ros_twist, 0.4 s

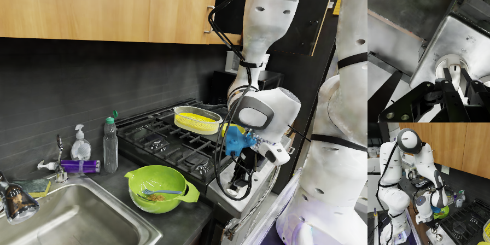R 232 -79 65, 25 4 -97, 50 -86 9, 18. Camera 17 528 522, 55 -74 -38, -77 -63 11

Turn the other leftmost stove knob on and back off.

twist: {linear: {x: 0.000, y: 0.001, z: 0.001}, angular: {x: -0.37, y: -0.06, z: 1.48}}
gripper: {position: 0.017}
